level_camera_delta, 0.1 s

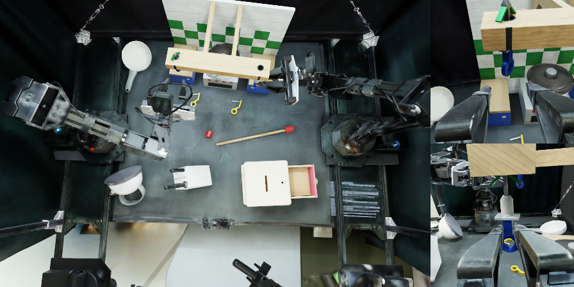R 130 770 333, -98 -19 -6, -6 2 100, 10. L -125 747 315, 14 18 97, 99 0 -14, 37. Camera 1029, -1 98 18, 100 1 0

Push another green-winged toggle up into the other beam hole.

R499485503500500501490 L503499499501501500499
